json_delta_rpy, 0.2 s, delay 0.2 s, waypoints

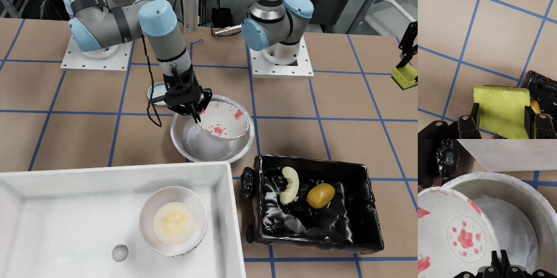R 422 27 145, 20 30 -93, 16 -95 -27, 6. L 436 507 366, -1 0 -100, 94 35 -1, 47. Camera 870 18 798, -50 6 -86, 1 100 6

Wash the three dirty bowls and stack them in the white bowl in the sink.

{"right": {"position": {"x": -23.0, "y": -18.9, "z": -17.1}, "rotation": {"roll": 1.8, "pitch": 14.6, "yaw": -15.3}, "grip": 0.00}, "left": {"position": {"x": -0.3, "y": 0.7, "z": 1.0}, "rotation": {"roll": 0.6, "pitch": -0.3, "yaw": -0.2}, "grip": 0.08}}
